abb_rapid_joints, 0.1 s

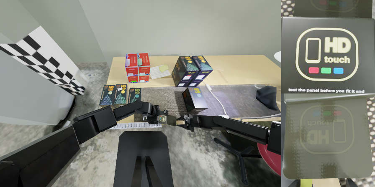R joints -15 61 73 -91 -22 23 0, 321 -245 20, 14 63 -76, 97 -23 -2, 38. L joints 25 -12 -70 82 20 -36 -45, 359 -97 33, -7 -54 -84, -99 16 -1, 80. Torso joints 13. Base. Camera 217 26 627, 50 1 -87, 1 -100 0
T_ROB_R: MoveAbsJ [-15.2,60.6,72.5,-91.5,-22.1,22.9,0.0], vmax, fine, tool0;
T_ROB_R: g_MoveTo 38.4;
T_ROB_L: MoveAbsJ [24.9,-12.4,-69.6,82.0,20.2,-35.8,-45.3], vmax, fine, tool0;
T_ROB_L: g_MoveTo 80.3;
Set_torso [13.2];
Set_base [0.0,0.0,0.0];

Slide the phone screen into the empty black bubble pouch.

T_ROB_R: MoveAbsJ [-16.3,58.0,72.5,-91.4,-21.6,23.8,-0.2], vmax, fine, tool0;
T_ROB_R: g_MoveTo 39.6;
T_ROB_L: MoveAbsJ [24.7,-12.4,-69.4,82.1,20.2,-35.8,-44.7], vmax, fine, tool0;
T_ROB_L: g_MoveTo 64.9;
